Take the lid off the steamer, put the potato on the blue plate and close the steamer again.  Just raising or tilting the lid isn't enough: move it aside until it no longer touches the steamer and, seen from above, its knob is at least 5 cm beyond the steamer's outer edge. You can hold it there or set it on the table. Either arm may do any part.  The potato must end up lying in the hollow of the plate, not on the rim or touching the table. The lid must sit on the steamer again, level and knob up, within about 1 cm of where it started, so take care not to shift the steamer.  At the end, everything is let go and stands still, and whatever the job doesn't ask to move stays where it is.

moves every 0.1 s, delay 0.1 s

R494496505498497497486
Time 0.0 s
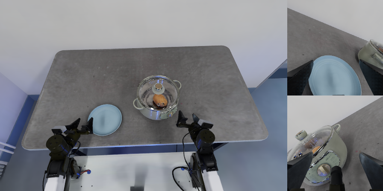C559 R550681339482522596585552505086 L423683333529522593588455484088

R489492510495494493486
R480480518493490487492
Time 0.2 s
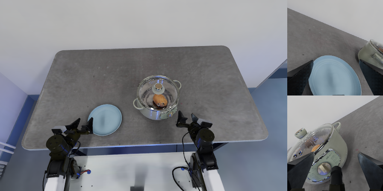C559 R547680340477528593587549506075 L423683333529522593588455484088

R475472525491487483500
R470470530489484479500
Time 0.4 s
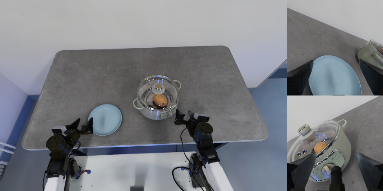C559 R542676343473534590590542511075 L423683333529522593588455484088

R467472532487483477500
R466476531485482476500
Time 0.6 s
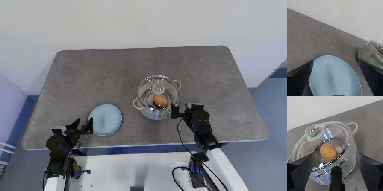C559 R536670350469544584593531518075 L423683333529522593588455484088

R467478530483482475500
R471481526484483477500
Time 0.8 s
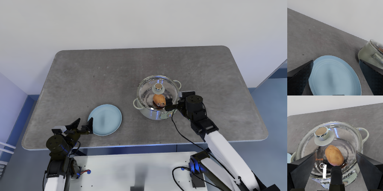C559 R527663357467559574594516530075 L423683333529522593588455484088

R474485523485484479500
R482492515488488483500
